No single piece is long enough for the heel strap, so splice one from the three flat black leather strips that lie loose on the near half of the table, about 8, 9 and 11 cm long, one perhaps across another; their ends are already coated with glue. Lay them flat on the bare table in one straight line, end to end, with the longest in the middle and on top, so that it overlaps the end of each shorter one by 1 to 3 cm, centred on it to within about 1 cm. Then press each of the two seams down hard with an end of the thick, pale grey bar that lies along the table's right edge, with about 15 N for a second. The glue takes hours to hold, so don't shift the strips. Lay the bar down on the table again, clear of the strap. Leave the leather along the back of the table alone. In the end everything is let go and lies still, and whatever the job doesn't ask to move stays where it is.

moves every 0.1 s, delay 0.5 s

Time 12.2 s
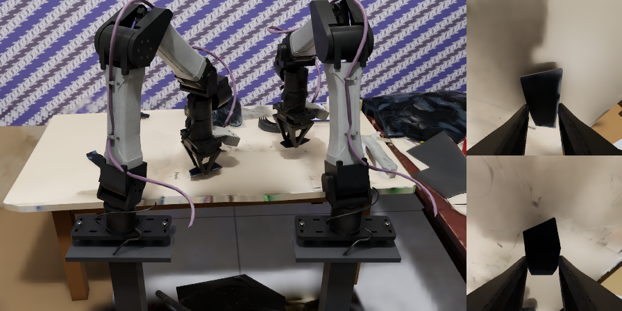C530 R541655536498600498550499414037 L482664513500600503551503414034

L506496506
L506496505
L506495505
L506495505
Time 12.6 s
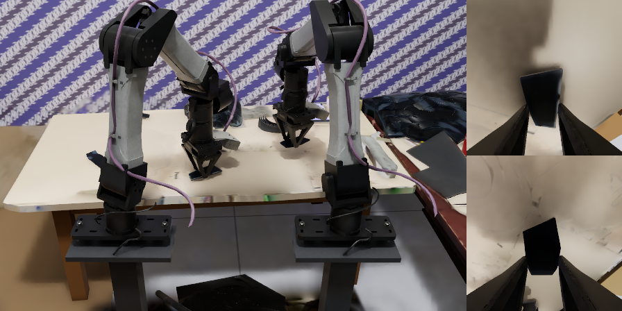C530 R541655536498600498550499414037 L482666513498600501552501414034

L505496505
L503497503
L502498501
hold
hold
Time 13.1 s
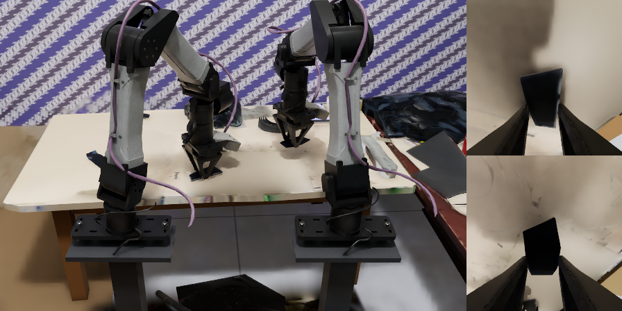C530 R541655536498600498550499414037 L483667513498600501552501415034

hold
L500499500500500500515
L500499500500500500515
L500499500500500500511
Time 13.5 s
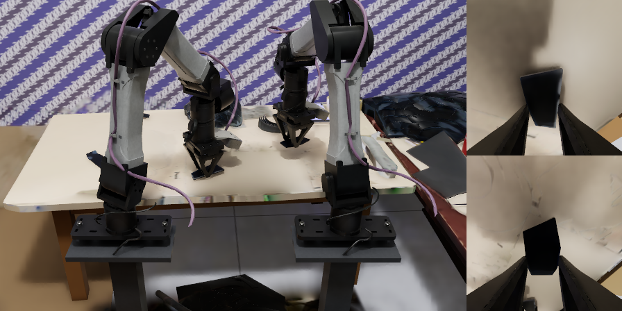C530 R541655536498600498550499414037 L484666514500600502552501415034

hold
hold
hold
R487501499501500501500 L499495500501500499500
R474501497503501502500 L499490500502500499500
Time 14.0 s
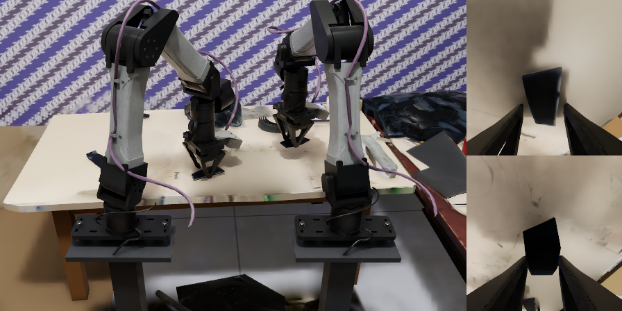C530 R541655536498600498550499414037 L484666514500600502552501415048

R462501496504502503500 L495479501502492498512
R456501495505503503500 L490469501502483498512
R457501496505504504500 L480468503501476498506
R458502496505505504500 L471471504500472498500
R472502497503505503500 L462480503498470499500
R485502499502505502500 L459486502498471499500
R496502500500504501500 L460489503498472499500
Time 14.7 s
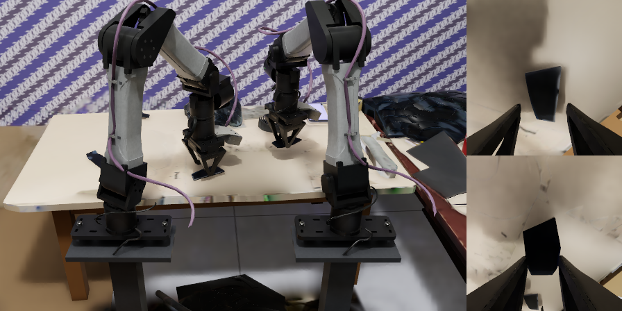C530 R534655536497600502552503414037 L484663514501600504555502416057

R499502499499503500500 L459491504499472499500
R500502499 L459495503499472499500
R500502499 L459497503499472499500
R500502499 L460498503500472499500
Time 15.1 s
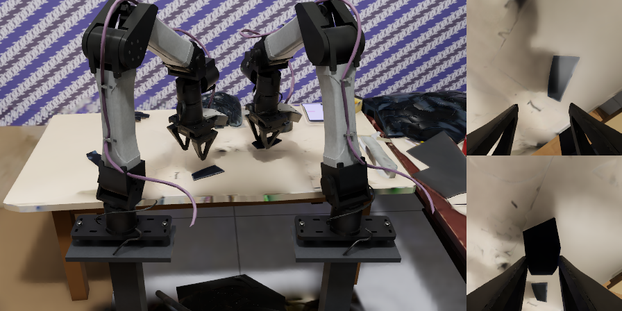C530 R522655534494600507551509414037 L476654517503600507575502434060

R500502499 L460500502500472499500
R500502499 L460501502500472499500
R500502499 L460503502500472498500
R500502499 L460504503501472499500
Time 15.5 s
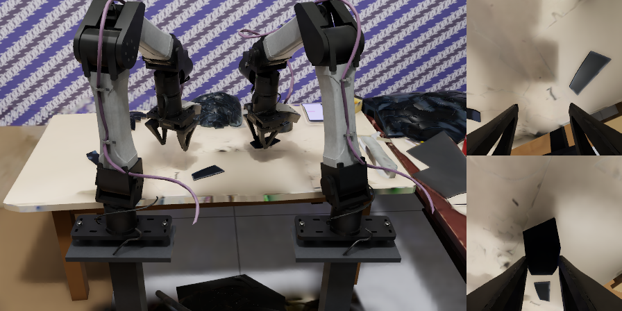C530 R522655534494600507549509413037 L462650520503600508592501462060

R500502499 L460504505501472499500
R500502499 L461505506502473499500
L460506508502472499500
L460508510502472500500
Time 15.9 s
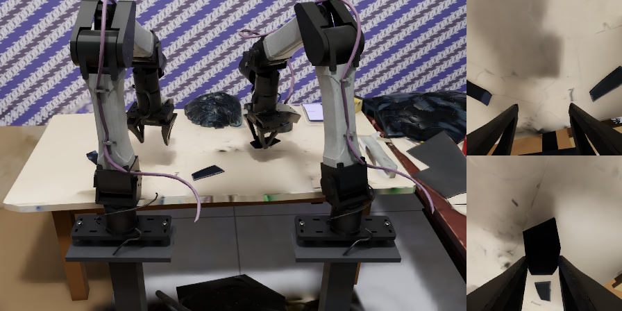C530 R522655534494600507548509413037 L451650522502600510599500487060

L459508511502472500500
L461507512502474500500
L464506511502476501500
L470506509502480501500
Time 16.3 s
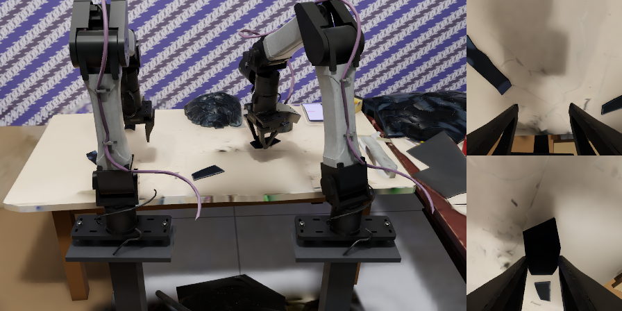C530 R522655534494600507548509413037 L439650523500599511599498516060

L479506506501486501500
L481506504501488502500
L482506504500490502500
L481506504500490502500
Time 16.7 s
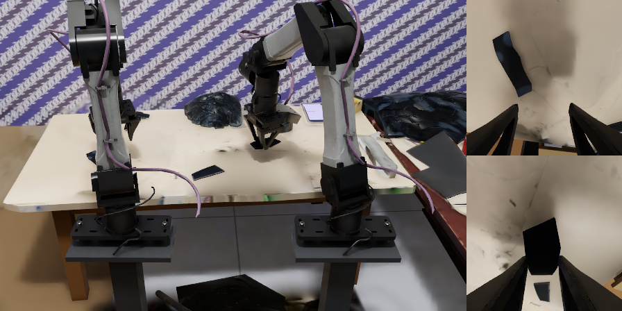C530 R522655534494600506548508413037 L426651526498599513589496545060

L481505504500490502500
L482505503500491502500
L483505503500491502500
L483506503500492502500
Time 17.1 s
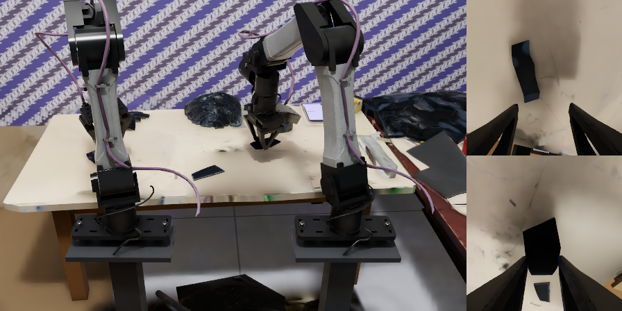C530 R522655534494600506548508413037 L422652527497599514583495555060

L484506502500493502500
L487505501499495502500
L489504501499496503500
L491504501499497503500
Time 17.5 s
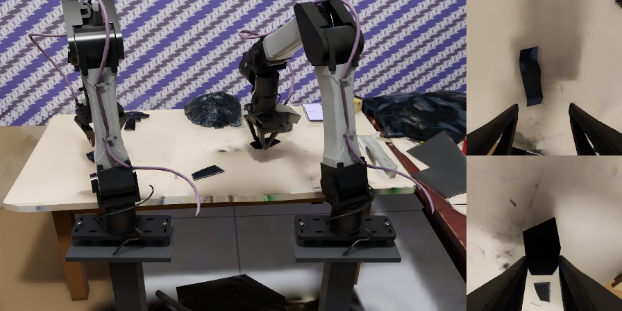C530 R522655534494600506548508413037 L419652528496599514579494561060

L491505499499498502500
L491505499499498502500
L491505499499499503500
L492505499499499503500
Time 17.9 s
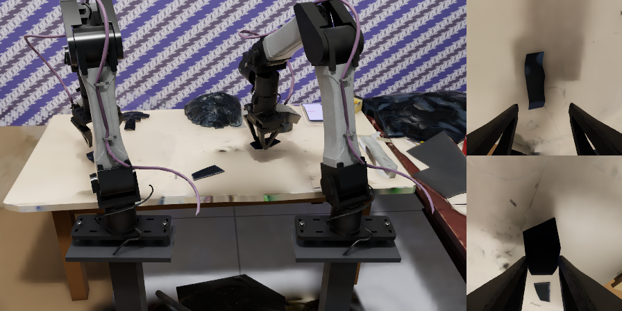C530 R522655534494600506548508413037 L417652529496599515576494565060

L495503499
L497502499
L499502498
L500502498
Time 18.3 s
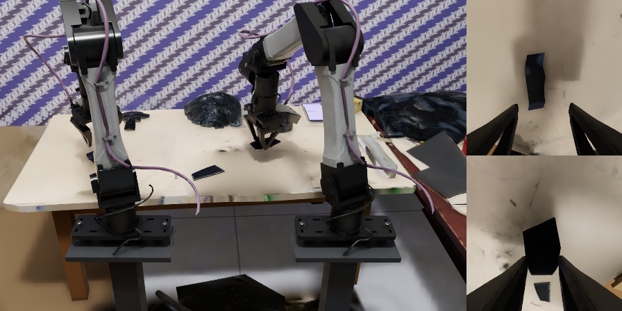C530 R522655534494600506548508413037 L417653529496599514575494566060

L501502498
L501502498
L501502498
L501502498
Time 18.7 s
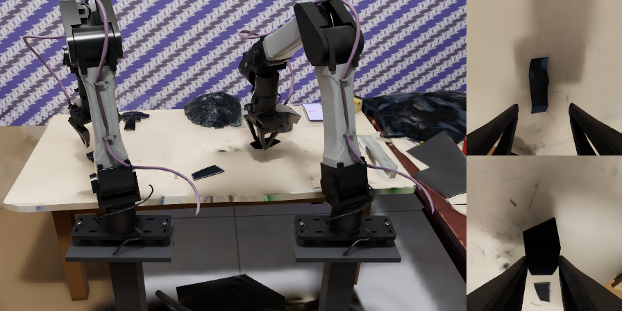C530 R522655534494600506548508413037 L415653529493599514575496566060

L501501498
L501501498
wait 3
R493506502499499500500 L499510499497500498500
R486511503497497499500 L497520499494500497500
R487511502497497499500 L497519499494501497500
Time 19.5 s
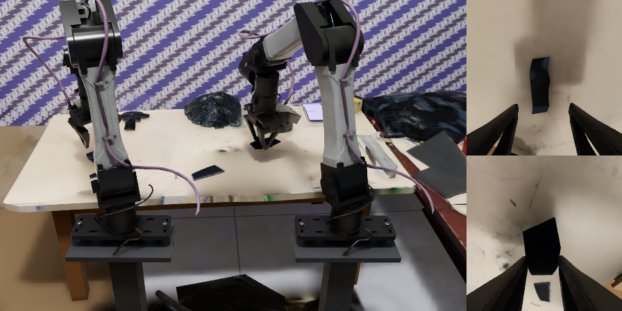C530 R522655534494600506548508413037 L415654529493599514575496566060

R488513499497497499500 L498517502495501497500
R493512497497497499500 L498510506497502498500
R494512499498498499500 L498510508498502498500
R494512499498498499500 L499509507498502498500
R494508499 L499504506
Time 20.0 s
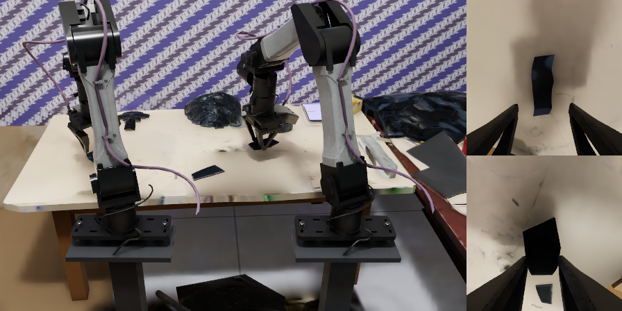C530 R520657536495600505549507413037 L414658527495599509574498567060

R494506501499498500500 L499502507500501499500
R495505502 L498502508500500499500
R496506501 L499503508499500499500
R497508499499499500500 L499504507
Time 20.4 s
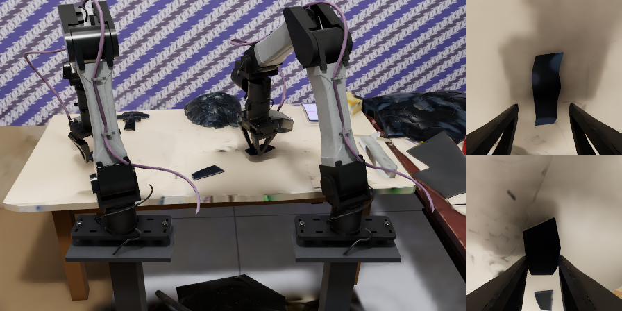C530 R518662535497600501550503414037 L414664526498600502575500567060

R497508499498499499500 L499504506499500499500
R497507499 L500504504
R497504499 L500504504
R498501498 L500504504
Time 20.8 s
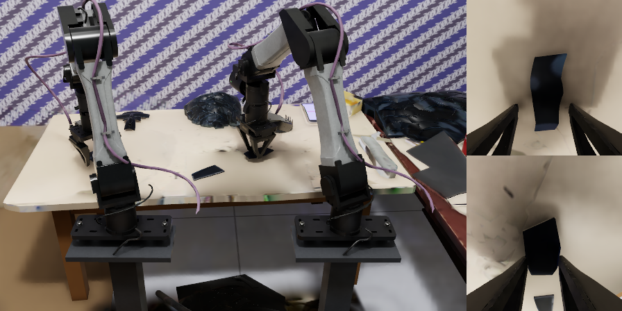C530 R518664535498600500551501414037 L414666527499600500575501566060

R498500497 L500504504
R498500497 L500504504
R498500497 L500504504
R498500498 L500504503
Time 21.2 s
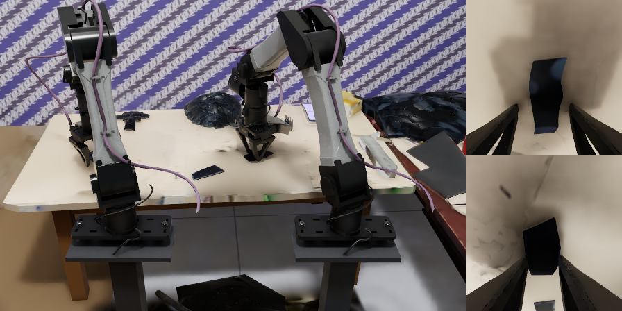C530 R517666536498600498551499414037 L414667527499600499575502566060

R499500498 L500504503
L500504503
L500504503
L500504503
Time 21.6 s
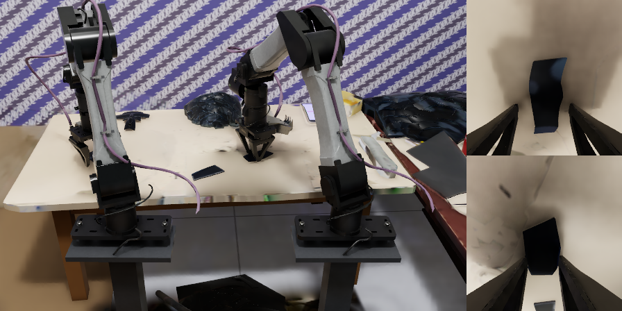C530 R517666536498600498551499414037 L414667527500600498575502566060

L500504503
L500504503
R500500499500499500515 L500504503501500500468
R500500499500499500515 L500504503501500500468
R500500500500499500510 L499503501500500501482
L500503498499500500495
L500503498
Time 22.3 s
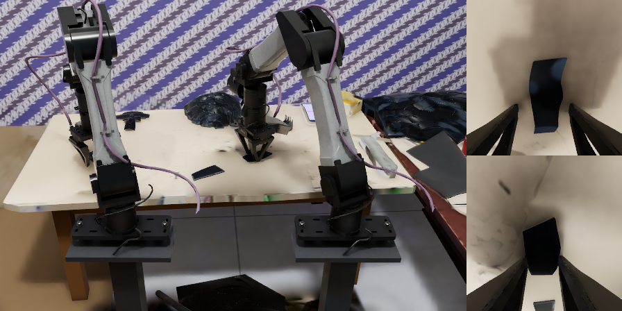C530 R517666535499600498551499414037 L414667527500600497575502566060

L500503498
R500494500502500501500 L500494498501500501506
R501488500503500502500 L500486498504500502500
R506477499505495499517 L505474498504508503500
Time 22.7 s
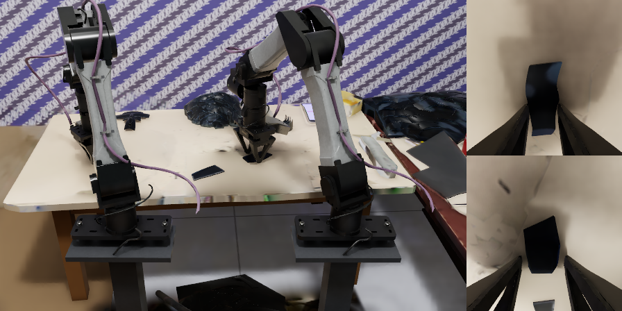C530 R517666535499600498552499414050 L414667528500600500575500566033

R512465499507490496517 L510462498504516503500
R523460499508486493509 L520456500503523503500
R533462498509484490500 L529456499503527503500
R542471496509483489500 L537462500502529502500
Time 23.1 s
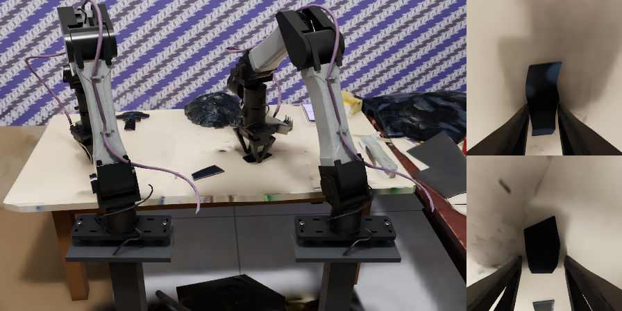C530 R517666535499600498552499415050 L414667528500600500575500566033

R547478495509483488500 L539467499502528502500
R551482498510483488500 L540473497502528502500
R549483501511482489500 L541476497502527502500
R547484504513481490500 L541479496502527502500
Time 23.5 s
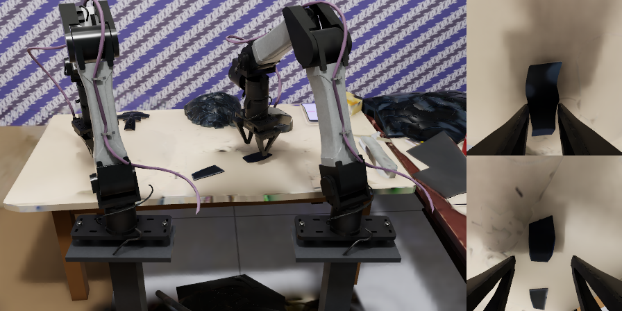C530 R519658535500600503560503420067 L416661528498600503583500556033

R545485506514481491500 L542482494502527502500
R545487508515481491500 L542485493502527502500
R544487509516481491500 L541486493502527502500
R544488510517481492500 L541487494502527502500
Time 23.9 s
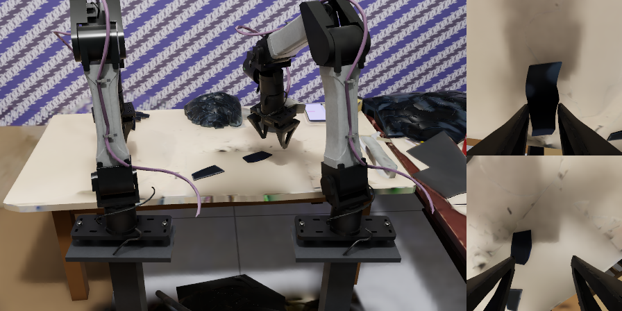C530 R531652531508599510573501431067 L429654530498600505595501531033

R543488511517480493500 L540488495503526501500
R543488512518480493500 L541489495503526501500
R541489512518479494500 L540489496504526501500
R538490512518478495500 L541490497504527500500
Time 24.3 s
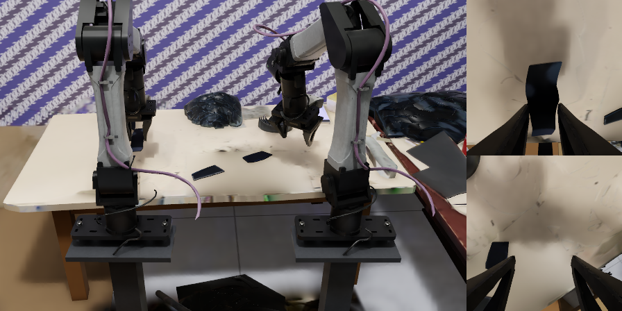C530 R545649529513597519583500445067 L442652530498600507600502503033

R537489513519478496500 L541491499505527500500
R535489514520477496500 L542492500505527499500
R534488514520476496500 L543493502505527499500
R534488514521475497500 L543495503504527499500
